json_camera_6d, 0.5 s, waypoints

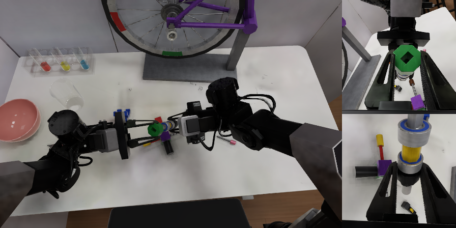R 6 29 600, -83 12 54, -15 -99 -2, 26. L -42 38 509, 99 -15 9, 15 99 2, 32. Camera 696, 0 -42 -91
{"right": {"position": [0.006, 0.029, 0.600], "rotation": [-0.532, 0.099, -0.841, -0.151, -0.988, -0.021], "gripper": 0.026}, "left": {"position": [-0.042, 0.038, 0.509], "rotation": [0.090, 0.006, -0.996, 0.146, 0.989, 0.019], "gripper": 0.032}}

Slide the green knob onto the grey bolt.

{"right": {"position": [0.006, 0.029, 0.600], "rotation": [-0.533, 0.099, -0.840, -0.151, -0.988, -0.020], "gripper": 0.000}, "left": {"position": [-0.039, 0.038, 0.515], "rotation": [0.088, 0.008, -0.996, 0.147, 0.989, 0.021], "gripper": 0.000}}
